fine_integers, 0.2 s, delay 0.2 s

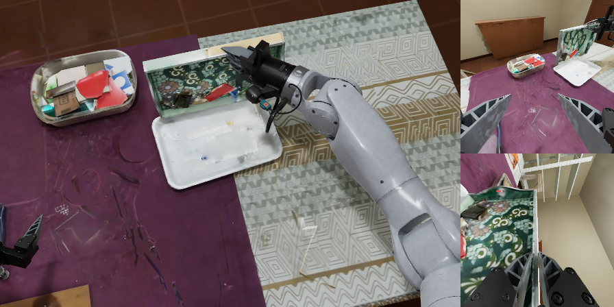R 644 -18 240, 67 74 -10, 14 1 99, 8. L 362 400 216, 78 -30 -55, -38 -93 -3, 78. Camera 139 41 1005, 35 -5 -94, -13 -99 0
64378,-1817,23998,8367,18872,17755,850,36195,39975,21595,25851,-5262,13982,7840

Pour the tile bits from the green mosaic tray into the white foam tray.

60281,-1983,22462,6764,17721,17830,0,36195,39975,21595,25851,-5262,13982,7840
